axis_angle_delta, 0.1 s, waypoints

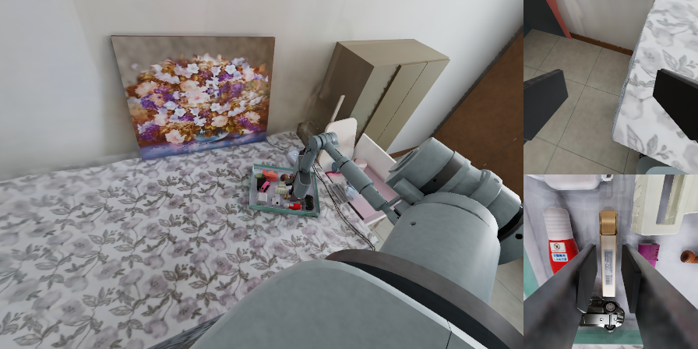R 355 -700 24, 0 0 -100, 65 -76 -1, 24. L 526 399 109, 69 0 -73, 0 -100 0, 88. Base. Head -48 52. Camera 106 -43 862, 37 -56 -74, -72 -67 15

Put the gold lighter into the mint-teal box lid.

right position: 0.0 0.1 2.1; rotation: 0.55 0.30 -0.78 0.3; gripper: 2.2
left position: 0.0 0.0 0.0; rotation: 0.08 -0.07 -0.99 0.4; gripper: 8.8
head: 0.1 0.0
